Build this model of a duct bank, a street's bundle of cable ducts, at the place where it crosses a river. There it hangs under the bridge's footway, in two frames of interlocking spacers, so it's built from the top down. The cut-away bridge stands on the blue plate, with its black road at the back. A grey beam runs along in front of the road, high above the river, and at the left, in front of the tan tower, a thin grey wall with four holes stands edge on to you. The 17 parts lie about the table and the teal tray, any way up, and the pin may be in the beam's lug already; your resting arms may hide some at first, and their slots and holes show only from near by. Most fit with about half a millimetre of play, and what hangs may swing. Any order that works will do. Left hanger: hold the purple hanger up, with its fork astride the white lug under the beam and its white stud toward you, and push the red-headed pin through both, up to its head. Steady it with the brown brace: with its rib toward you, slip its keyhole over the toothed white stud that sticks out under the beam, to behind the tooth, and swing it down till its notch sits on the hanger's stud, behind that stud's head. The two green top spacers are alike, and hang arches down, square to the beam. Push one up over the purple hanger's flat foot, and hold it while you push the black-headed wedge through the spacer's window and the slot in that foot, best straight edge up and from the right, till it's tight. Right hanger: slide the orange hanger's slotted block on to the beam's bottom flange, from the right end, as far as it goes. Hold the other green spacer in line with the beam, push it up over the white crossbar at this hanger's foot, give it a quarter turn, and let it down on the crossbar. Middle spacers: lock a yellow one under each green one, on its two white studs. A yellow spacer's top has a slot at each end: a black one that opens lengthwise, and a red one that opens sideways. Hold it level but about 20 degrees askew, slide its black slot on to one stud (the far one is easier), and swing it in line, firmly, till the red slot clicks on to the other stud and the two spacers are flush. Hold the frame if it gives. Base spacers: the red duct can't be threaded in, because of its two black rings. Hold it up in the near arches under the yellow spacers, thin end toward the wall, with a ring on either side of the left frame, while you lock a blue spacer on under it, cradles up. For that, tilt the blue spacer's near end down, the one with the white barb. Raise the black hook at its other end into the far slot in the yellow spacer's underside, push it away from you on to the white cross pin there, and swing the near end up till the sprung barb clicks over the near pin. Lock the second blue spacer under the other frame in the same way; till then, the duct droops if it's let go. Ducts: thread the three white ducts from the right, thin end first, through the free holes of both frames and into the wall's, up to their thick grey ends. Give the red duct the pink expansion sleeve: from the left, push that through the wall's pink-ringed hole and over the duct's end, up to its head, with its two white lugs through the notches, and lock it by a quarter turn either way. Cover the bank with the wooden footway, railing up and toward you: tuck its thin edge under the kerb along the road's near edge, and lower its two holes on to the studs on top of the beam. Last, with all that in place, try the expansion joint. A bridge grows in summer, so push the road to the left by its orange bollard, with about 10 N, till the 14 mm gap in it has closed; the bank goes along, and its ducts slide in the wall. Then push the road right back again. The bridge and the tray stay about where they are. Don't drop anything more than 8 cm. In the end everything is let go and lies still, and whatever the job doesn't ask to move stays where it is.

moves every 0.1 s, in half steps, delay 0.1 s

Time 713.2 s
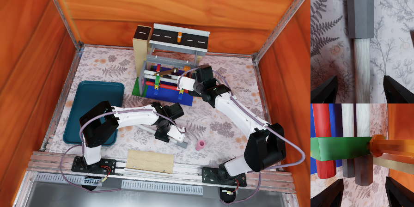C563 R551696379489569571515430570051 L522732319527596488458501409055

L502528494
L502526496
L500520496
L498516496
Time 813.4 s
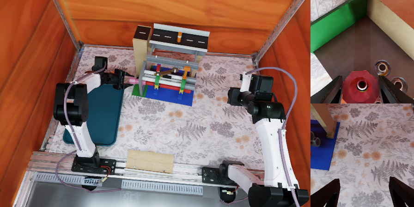C563 R592677351505573569600500493059 L475714392579553530514436575042

hold
L502500496
L502500496
L502500496498502498500
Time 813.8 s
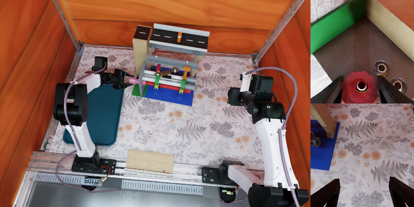C563 R592677351505573569600500493059 L475714393579552531514435575040

L502498496496502498500
L502498496488502501500
L504498498480504504500
L504496500478504506500
L504500500478504506500
L502508494482504505500
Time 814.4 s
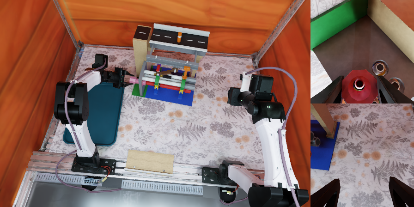C563 R592677351505573569600500493059 L476713393579554528514439578040

L502508494488504505500
L500506496494502504500
L498506498
L498504502
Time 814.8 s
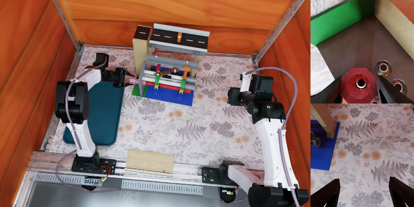C563 R592677351505573569600500493059 L476713392579557524515444582040

L498504502
L498504502
L498504502
L498504500
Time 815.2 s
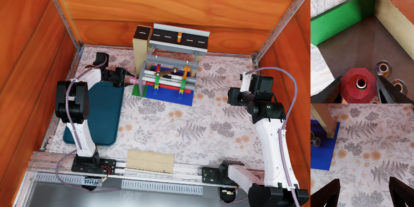C563 R592677351505573569600500493059 L476714392579557523516445582040

hold
hold
hold
hold
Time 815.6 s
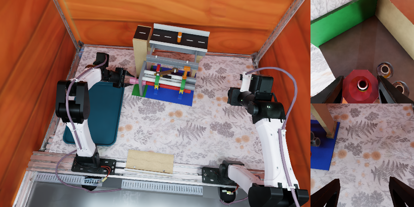C563 R592677351505573569600500493059 L476714392578558523517445582040

L500500502500500500460
L500500502500500500460
L500498502500500500467
L500498502500500500467
